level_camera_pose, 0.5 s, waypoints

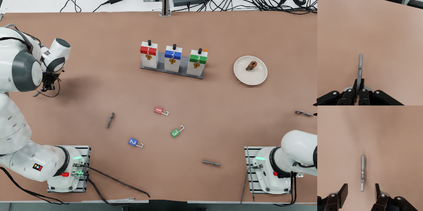R 798 946 290, -6 100 2, -24 0 -97, 52. L -679 998 439, -62 69 -39, -52 1 85, 7. Camera 1043, -2 95 32, 100 2 0
R700737322494600502476500403052 L330749360438569461448501585007

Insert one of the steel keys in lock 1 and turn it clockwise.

R700736322494600501476500403052 L360731367427568505504496600000
